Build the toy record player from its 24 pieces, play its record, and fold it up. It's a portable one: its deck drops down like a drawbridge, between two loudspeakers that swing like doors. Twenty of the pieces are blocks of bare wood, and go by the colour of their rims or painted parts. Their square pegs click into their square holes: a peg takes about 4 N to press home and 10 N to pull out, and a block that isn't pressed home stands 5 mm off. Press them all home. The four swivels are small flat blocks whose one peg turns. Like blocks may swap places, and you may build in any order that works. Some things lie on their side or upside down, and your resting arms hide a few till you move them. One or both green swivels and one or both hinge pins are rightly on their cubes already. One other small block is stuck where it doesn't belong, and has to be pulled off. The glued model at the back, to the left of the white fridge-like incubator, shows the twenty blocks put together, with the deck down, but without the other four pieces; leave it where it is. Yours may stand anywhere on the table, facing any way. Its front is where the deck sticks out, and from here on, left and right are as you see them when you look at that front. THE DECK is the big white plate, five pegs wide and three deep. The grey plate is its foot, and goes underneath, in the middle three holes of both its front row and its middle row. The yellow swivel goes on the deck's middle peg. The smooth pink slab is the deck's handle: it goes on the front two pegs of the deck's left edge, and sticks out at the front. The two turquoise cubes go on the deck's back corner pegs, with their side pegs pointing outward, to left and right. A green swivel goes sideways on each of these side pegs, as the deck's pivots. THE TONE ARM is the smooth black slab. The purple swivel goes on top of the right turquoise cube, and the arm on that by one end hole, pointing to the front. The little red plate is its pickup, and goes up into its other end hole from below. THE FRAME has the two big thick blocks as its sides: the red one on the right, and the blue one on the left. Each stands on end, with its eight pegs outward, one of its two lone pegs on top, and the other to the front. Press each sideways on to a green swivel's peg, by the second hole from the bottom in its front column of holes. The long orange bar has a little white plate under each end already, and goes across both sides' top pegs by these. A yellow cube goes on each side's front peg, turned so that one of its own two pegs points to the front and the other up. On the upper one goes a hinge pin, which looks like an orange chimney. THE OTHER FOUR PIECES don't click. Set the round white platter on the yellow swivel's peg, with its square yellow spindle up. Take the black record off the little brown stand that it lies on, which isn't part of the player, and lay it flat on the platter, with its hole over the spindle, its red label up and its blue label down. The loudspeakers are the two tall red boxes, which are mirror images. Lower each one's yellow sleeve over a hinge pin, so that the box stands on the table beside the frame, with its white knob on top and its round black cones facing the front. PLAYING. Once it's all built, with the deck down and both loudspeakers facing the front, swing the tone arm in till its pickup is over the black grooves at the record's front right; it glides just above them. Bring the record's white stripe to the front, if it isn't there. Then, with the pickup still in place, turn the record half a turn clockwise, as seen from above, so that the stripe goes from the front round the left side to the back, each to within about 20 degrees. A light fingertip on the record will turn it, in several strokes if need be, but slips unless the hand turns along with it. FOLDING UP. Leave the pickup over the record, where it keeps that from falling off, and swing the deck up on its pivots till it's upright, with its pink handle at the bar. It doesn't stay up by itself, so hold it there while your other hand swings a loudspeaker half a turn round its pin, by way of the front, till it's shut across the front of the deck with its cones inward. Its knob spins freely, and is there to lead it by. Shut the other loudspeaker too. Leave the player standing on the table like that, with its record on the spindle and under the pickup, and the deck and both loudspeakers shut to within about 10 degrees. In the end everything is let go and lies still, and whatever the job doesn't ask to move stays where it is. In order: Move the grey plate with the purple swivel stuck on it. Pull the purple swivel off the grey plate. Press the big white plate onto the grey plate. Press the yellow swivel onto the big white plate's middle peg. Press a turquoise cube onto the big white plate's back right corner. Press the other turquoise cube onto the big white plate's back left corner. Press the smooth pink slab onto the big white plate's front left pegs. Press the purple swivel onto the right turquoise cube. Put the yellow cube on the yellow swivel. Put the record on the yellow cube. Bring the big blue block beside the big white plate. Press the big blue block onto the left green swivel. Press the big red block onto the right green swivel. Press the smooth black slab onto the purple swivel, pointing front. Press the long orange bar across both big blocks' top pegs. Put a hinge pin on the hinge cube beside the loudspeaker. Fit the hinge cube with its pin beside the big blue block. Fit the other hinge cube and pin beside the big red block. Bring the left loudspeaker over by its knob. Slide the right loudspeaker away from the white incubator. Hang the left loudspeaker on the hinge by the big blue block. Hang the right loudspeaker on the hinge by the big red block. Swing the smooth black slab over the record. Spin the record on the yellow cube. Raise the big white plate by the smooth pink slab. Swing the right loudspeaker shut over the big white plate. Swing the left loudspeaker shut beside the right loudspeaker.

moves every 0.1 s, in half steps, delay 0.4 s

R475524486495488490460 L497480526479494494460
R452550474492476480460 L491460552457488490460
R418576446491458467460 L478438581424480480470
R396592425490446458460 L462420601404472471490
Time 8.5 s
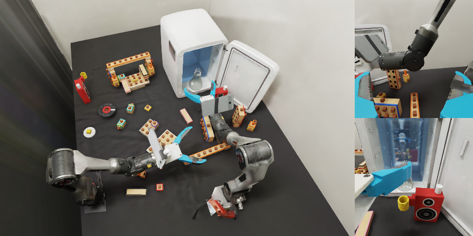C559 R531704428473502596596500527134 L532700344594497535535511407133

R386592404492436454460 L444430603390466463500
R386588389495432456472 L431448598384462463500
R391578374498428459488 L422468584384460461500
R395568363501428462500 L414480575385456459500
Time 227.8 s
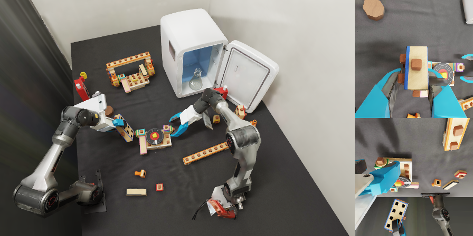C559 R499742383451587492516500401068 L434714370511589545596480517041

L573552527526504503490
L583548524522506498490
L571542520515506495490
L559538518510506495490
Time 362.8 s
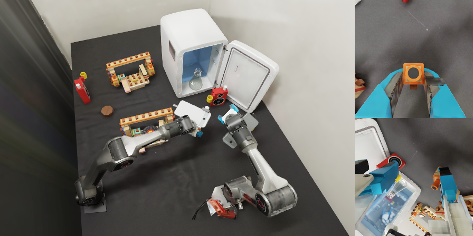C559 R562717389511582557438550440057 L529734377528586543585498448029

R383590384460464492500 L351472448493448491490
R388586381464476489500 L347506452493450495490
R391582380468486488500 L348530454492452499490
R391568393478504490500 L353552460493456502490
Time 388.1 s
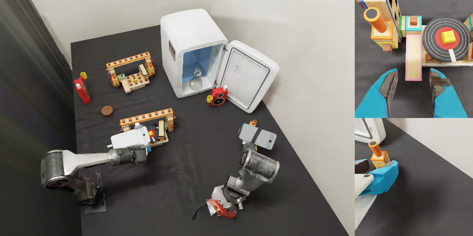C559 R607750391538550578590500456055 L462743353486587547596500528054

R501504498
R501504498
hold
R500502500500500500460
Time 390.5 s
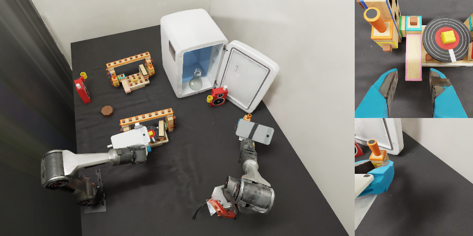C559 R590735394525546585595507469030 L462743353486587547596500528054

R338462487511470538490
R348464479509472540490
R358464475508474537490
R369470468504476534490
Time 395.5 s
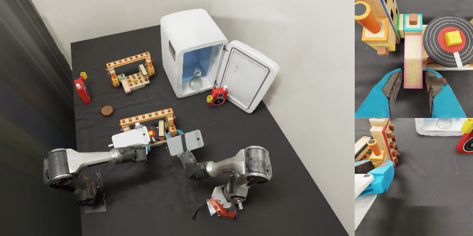C559 R500739376476550584596499528030 L461748356486587547596501527029

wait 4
R499498502
R500498506
R499496508
R497496509503500499490
R495496509
R495496507
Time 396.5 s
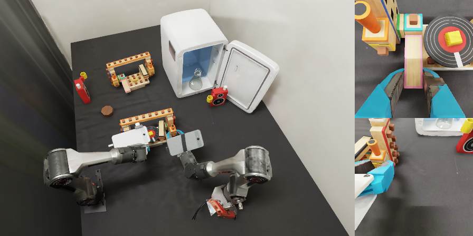C559 R500739377477550584596499527030 L461748356486587547596501527029

R499496508
R499498508
R497500507
R497498509
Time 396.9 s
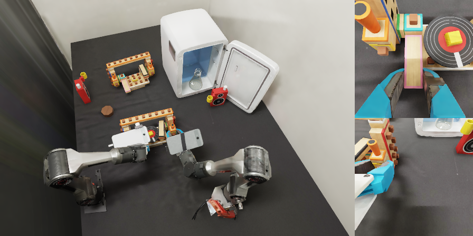C559 R500738378477549584596499527030 L461748356486587547596501527029

R497498507
R497498507
R498498506
R499498504
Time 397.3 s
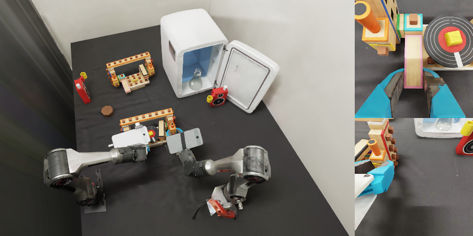C559 R499738379477549584596499527030 L461748356486587547596501527029

hold
hold
hold
R498500506
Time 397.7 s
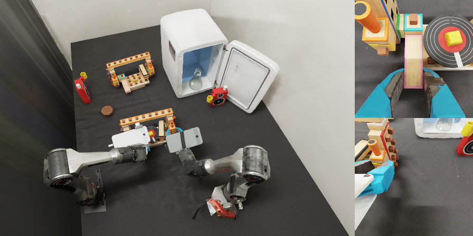C559 R499738380477549584596499528030 L461748356486587547596500528029

R496502511
R499502521 L514504492499506497490
R505500527503502499490 L530508483495516496490
R509500533503504499490 L543510476493524495490
R515500535503508497490 L556512470492530493490
R516500532503508497490 L552512468491530495490
R517500528503508497490 L550512470493532495490
R519500524503508499490 L551514468493532495490
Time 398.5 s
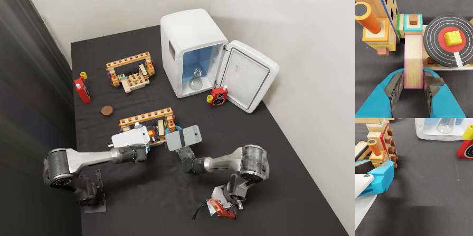C559 R498738382476549584596498529030 L461748356486587547596500529029

R519500522503508499490 L549514467493532495490
R520500520503510499490 L549514467493532497490
R520500520503510499490 L549514467493532497490
R514500492500506500490 L519506484497516501490
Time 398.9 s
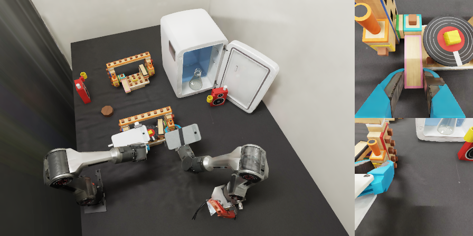C559 R498738383476549584596498529030 L461748357486587547595499530029

R509502465497502501490 L489500500500502504490
R510502467 L492500499
R511502476 L497502497
R508502484
R506502485
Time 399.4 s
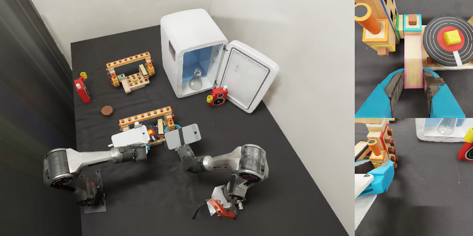C559 R498738383476549584596498528030 L461748356486587547596499530029

R506502485
R506502485
R504502489
R503502493
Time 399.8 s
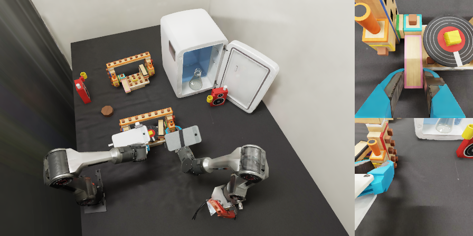C559 R498738381477549584596498527030 L461748356486587547596500528029

R500502496
hold
hold
hold
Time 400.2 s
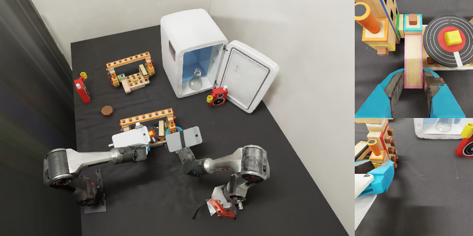C559 R499738380477549584596498527030 L461748356486587547596501527029

R499502497500498500514 L499500502502498501527
R498500499500498500512 L499500502502498501527
R500502500500500500510 L499500502500500500522
R500500504
R500498504 L501502496
R500498504 L504502495
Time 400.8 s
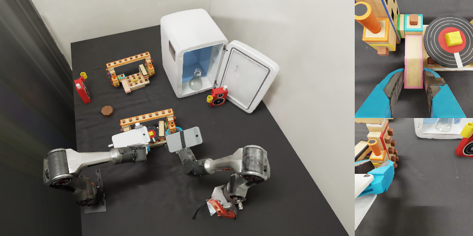C559 R499739379476549584596498528040 L461748356486587548595499530053

R500498504 L504502495
R500498504 L504502495
R500498504 L503502497
L503502497
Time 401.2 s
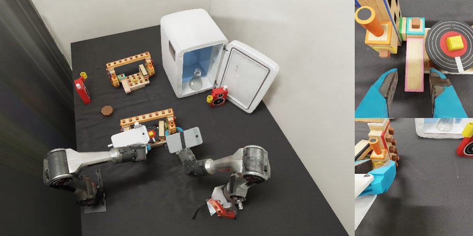C559 R499739379476549584596498528040 L460748357486587548596500529054

hold
hold
hold
hold
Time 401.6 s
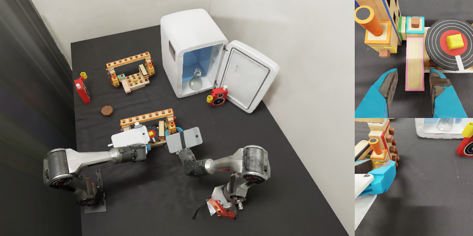C559 R499738379476549584596498528040 L460748356486587547596500528054

R506490483506500502500 L511468489501498496506
R513480466513500505500 L517436477502498494506
R514458452518502515500 L528392504507486475500
R517440444520504527500 L530364539514476458500
R522406493514510554500 L515350574518464447500
R531384543505514577500 L497348593519454443500
R555400580506516570500 L469358601519444443500
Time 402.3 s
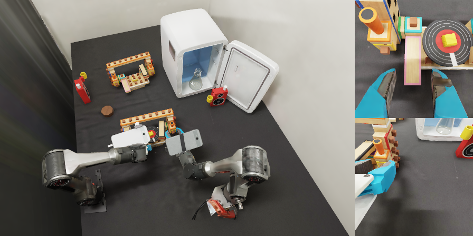C559 R499735374474542587596499529040 L465738355491587548595492531060

R572426587508514552500 L448366604518436445500
R583468576509510527500 L420388607513424447500
R589494565508510512500 L406402610511416447500
R589514554505508498500 L387430607507408447500
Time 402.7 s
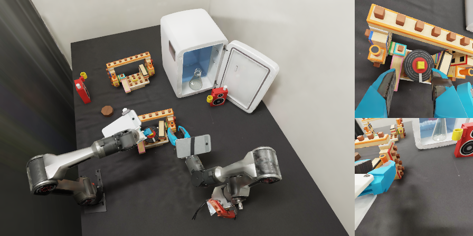C559 R504719379470528591593528522040 L465717368503583556581465547060

R587526547503506491500 L375452605503402448500
R581534541501504485500 L367482604498398448500
R577542535498502482500 L364502601496396447500
R570550530495500479500 L364518596497396445500
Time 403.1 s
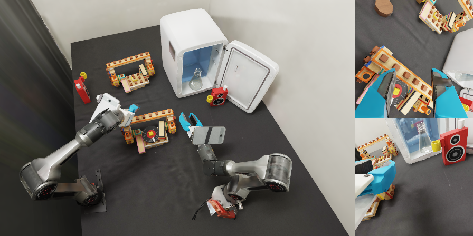C559 R522717394478521595593535514040 L449700389498578563532441574060

R564556528491498478500 L362526594499394444500
R558556528491496478500 L360530589504396444500
R555554529489494477500 L359534586508396445500
R553550528491492479500 L358534584512398445500
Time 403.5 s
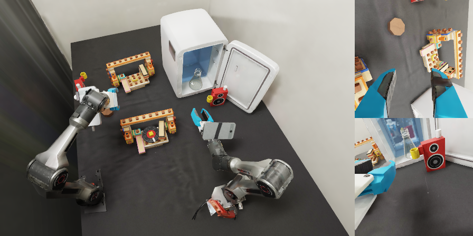C559 R535721400483521596596527511040 L429701404486581557478442578060

R554542533491492479500 L359534586516400446500
R557532536494488481500 L358532588522402446500
R562522540496488482500 L358530590527404446500
R566518540497486484500 L368532590530410449500
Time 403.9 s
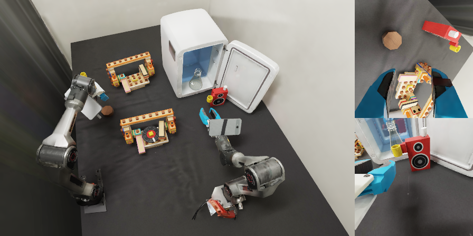C559 R546729406485528595598515511040 L405708417479586546424456548060

R569510543499486485500 L380532587530416454500
R561506555500488487500 L412540580525434462500
R548508565503490491500 L442548575522450470500
R524510562502494494500 L469546555516472480500
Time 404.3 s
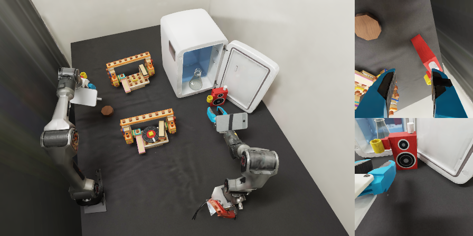C559 R557735412484533593599505516040 L381716431478588543403478495060

R505512555 L483542541511484489500
R496506533 L490518526508494495500
R496504516 L494502517505496498500
R500502504 L494494511505496498500
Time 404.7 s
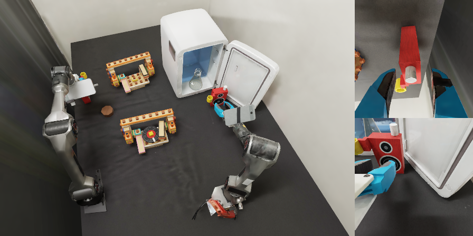C559 R566737424480534592598500521040 L369727441480587544407497463060

L495492509
L493490506
L495490507
L495490507
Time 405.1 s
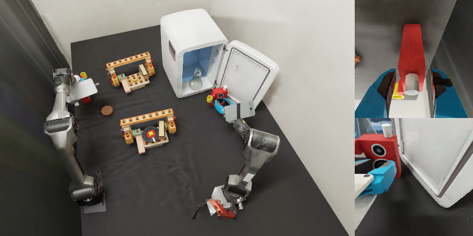C559 R566738426480534592598500522040 L368730443480587545408499462060

L496490505
L498492506
L499494504
hold
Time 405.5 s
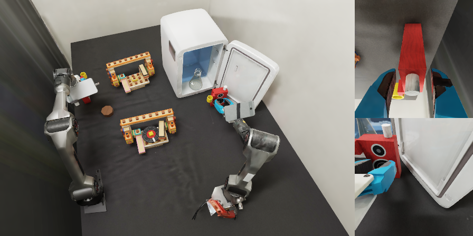C559 R566738427480534592598499521040 L368729444480587545408500461060

hold
hold
hold
R500500500500500500540 L499514504
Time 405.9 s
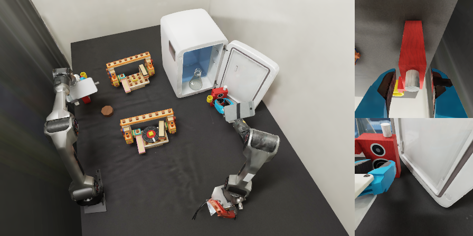C559 R566738427480534592598499521040 L368728444480586546408500460060

R500500500500500500540 L496526505
R500500500500500500540 L495536507
R500500500500500500538 L496544505
R500500500500500500526 L497546501
R500500500500500500511 L497542501
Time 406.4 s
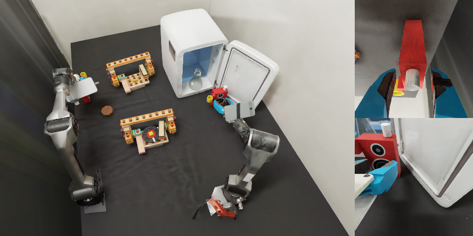C559 R566738427480534592598499521072 L368728445480586547408500461060

R498504512 L498536499497502501500
R493508525 L498530499
R491512531 L500522496
R493514531 L500516496
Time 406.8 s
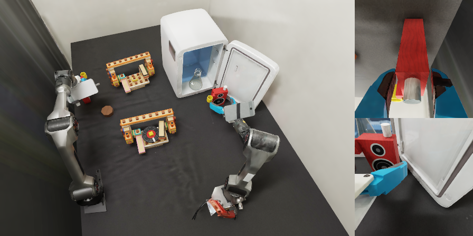C559 R566738427480534592598499521110 L367734447480586548408501461060

R494514528500500500500 L500514494
R495514526 L500514494
R495510519 L500512494
R496508516 L498514493
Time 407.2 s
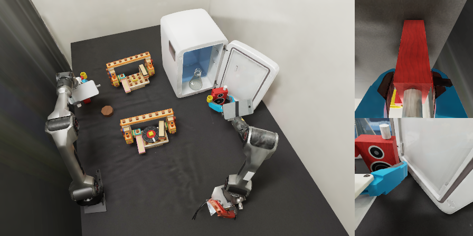C559 R564739431480534592598499521110 L367736447480585548408501461060

R498504510 L498512493
R499504504 L500508496
L501504498
R500504500
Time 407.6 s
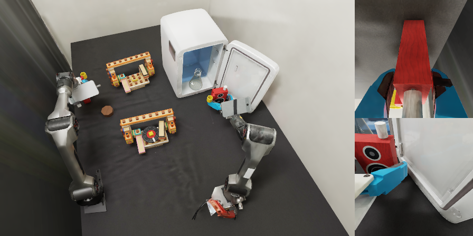C559 R564740435480533592598499521110 L367736447480586548408501461060

R500504500
R501504498
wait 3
R500502500500498500460 L499502497497500501460
R500502500500498500460 L499502497498500499460
R498500499500498500460 L499502497498500499460
R496500499500498500460 L499502497498498499466
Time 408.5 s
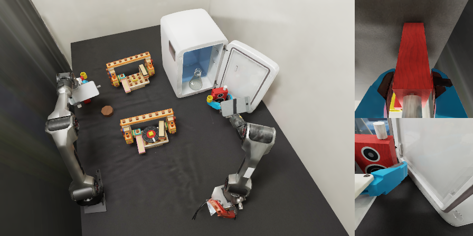C559 R564741435480533592598499521110 L367737447480586547408501461060

R498498499500498500460 L501502498500500500466
R498498499500498500460 L501502498500500500466
hold
hold
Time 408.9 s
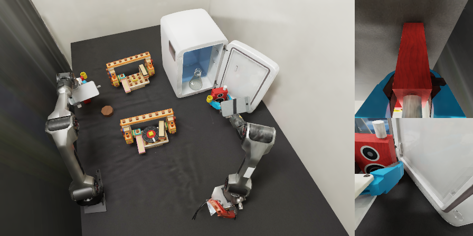C559 R564741435480534592598499522087 L367737447480586547408500461034

hold
hold
R496470499501502503490 L503466493498502499490
R497440497500504504490 L505432487496504499490
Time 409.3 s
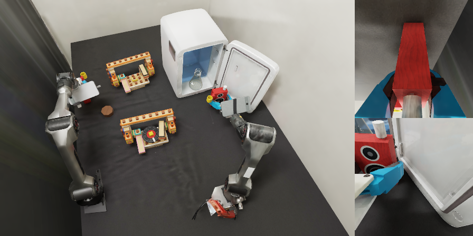C559 R564741435479534592597499522087 L367737447480586547408500461034

R497444497501518513490 L531430439487528500490
R496448500507530522490 L556430401485552501490
R494450504516538525490 L578418384491568507490
R504448508519542522490 L585406380500570513490
R512450507520544516490 L585402382508568518490
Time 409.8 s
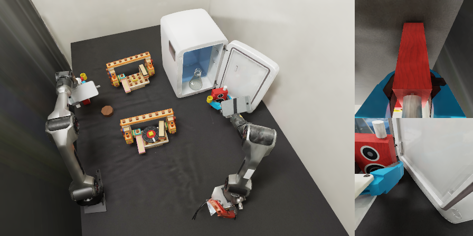C559 R564741433481538590598501520087 L368737441483590540407498464034

R516450502520544510490 L585406382513568522490
R520452497518544504490 L579416380515568527490
R524452492517544500490 L573424380519568530490
R526456486514544497490 L570440381520566531490
